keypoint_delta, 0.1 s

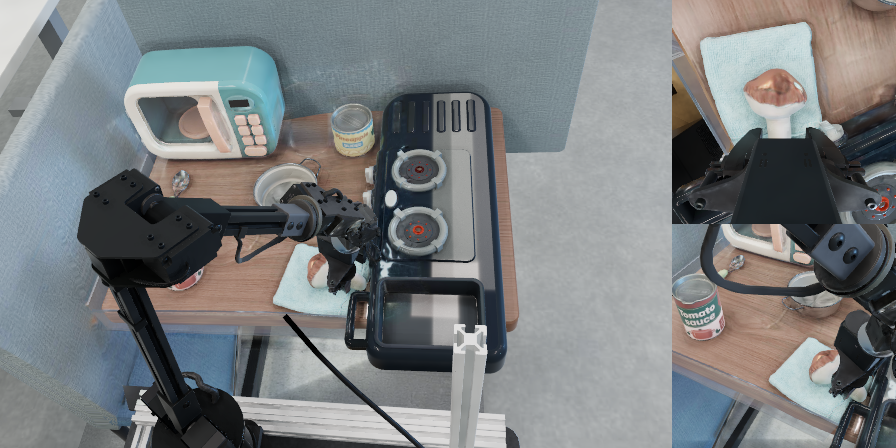R -74 699 455, -10 98 20, 48 -13 87, 38. Camera 744, -10 79 60, 99 13 0

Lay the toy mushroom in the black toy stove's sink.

R501509499499500501495503494
